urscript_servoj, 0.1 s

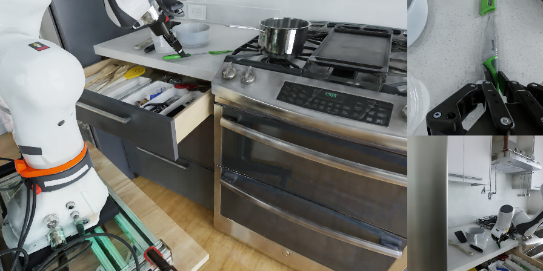R joints 14 17 19 -119 -58 142 -81, 577 293 24, 50 -18 -85, -34 -94 0, 17. Camera -61 -520 369, 55 59 -59, 73 -69 -2
servoj([0.2520, 0.3048, 0.3352, -2.0827, -1.0203, 2.4807, -1.4151])
rq_move(207)

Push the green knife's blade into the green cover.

servoj([0.2428, 0.3250, 0.3411, -2.0558, -0.9839, 2.4784, -1.4653])
rq_move(255)
